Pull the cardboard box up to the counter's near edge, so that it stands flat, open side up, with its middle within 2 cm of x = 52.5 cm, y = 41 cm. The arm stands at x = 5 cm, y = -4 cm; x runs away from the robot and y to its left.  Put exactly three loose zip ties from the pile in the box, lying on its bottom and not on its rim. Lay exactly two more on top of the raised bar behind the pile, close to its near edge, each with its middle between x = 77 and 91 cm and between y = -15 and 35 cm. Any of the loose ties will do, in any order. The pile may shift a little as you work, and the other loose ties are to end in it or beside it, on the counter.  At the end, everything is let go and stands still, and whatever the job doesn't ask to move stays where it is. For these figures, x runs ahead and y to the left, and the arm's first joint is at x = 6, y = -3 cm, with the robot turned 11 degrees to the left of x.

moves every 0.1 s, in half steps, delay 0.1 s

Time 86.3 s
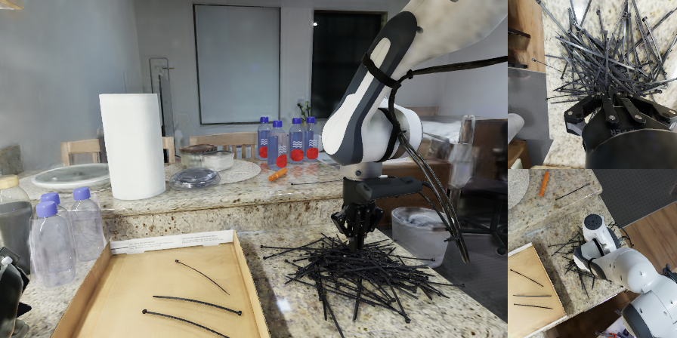C513 R559589411500600500406500465014e579448323

R508512483
R506510486
R505508488
R504504491
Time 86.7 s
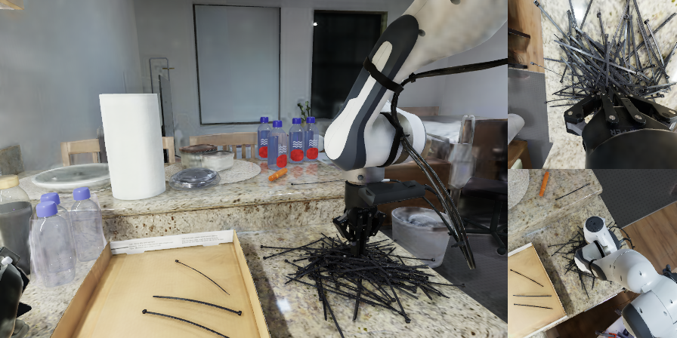C513 R560591410500600500406500465014e579448323

R502502493
R502502493
R502502493
R502500493
R501500496
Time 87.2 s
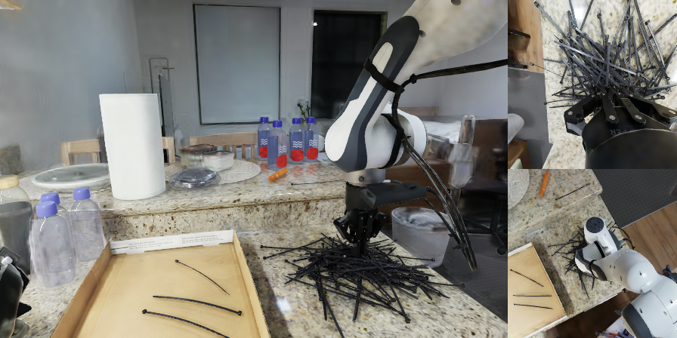C513 R560592409500600500406500465014e579448323

R501498496
R501498496
R501498496
R501498496
R501498498
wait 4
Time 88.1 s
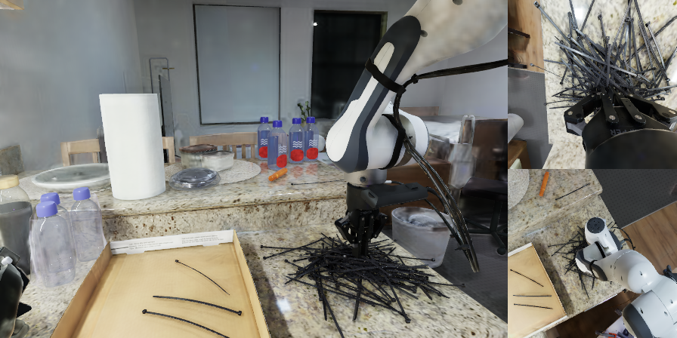C513 R561592409500600500407500465014e580448323

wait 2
R498498501500500500486
R498500501500500500486
R498500501500500500489
hold
